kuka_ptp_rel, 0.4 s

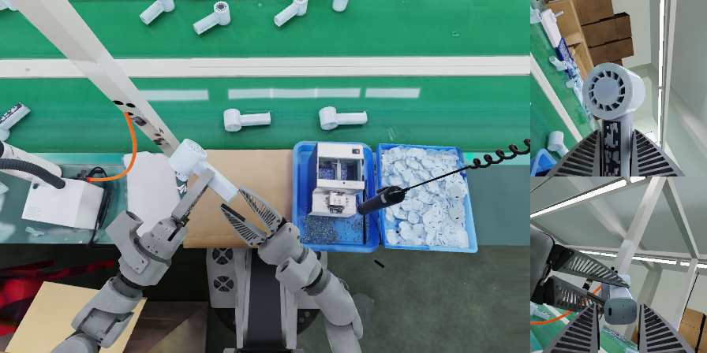R joints -115 4 -5 -108 -17 57 31, 308 62 253, 64 69 34, 57 -72 39, 48. L joints 123 -6 -27 -144 -87 53 -21, 355 119 276, 82 -56 8, -20 -17 96, 35. Camera 203 -10 792, 29 2 -96, 1 -100 -1

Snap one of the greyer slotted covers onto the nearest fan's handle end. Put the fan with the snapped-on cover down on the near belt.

R: PTP_REL {A1 -2.50, A2 -5.29, A3 2.17, A4 2.24, A5 4.15, A6 5.12, A7 -1.54}
R: GRIP(55.7)
L: PTP_REL {A1 0.00, A2 0.02, A3 0.00, A4 0.00, A5 0.00, A6 0.03, A7 0.06}
L: GRIP(17.8)
